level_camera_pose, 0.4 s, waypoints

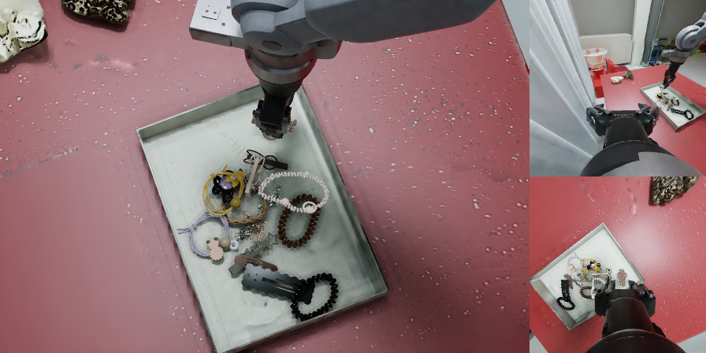R 18 981 390, 1 100 0, 26 -1 97, 37. L -315 807 113, 0 59 81, 100 2 -1, 102. Camera 1021, 0 95 31, 100 0 0
R505745348501600500526499597037 L421702278500559581600502499102

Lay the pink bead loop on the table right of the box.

R504740335501600501531499595019
